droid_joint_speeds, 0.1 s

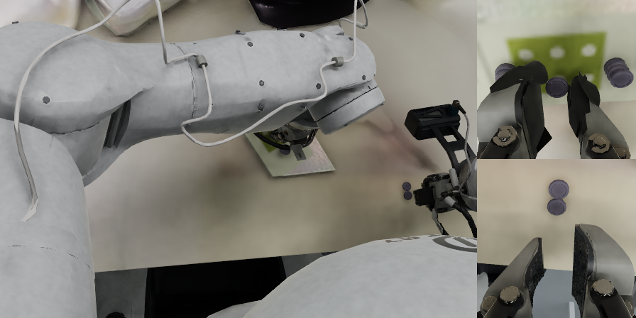R joints -33 -20 -11 -123 -7 48 44, 195 -261 47, 1 0 -100, 18 -98 0, 18. L joints 25 -85 10 -76 24 17 -69, 304 -28 35, 0 -1 -100, -87 -50 0, 12. Camera 139 196 842, 14 -20 -97, -3 -98 20

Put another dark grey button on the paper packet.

[0.01, -0.12, 0.02, 0.17, 0.04, -0.05, 0.00, 0.85, 0.00, 0.00, 0.00, 0.00, 0.00, 0.00, 0.01, 0.94]
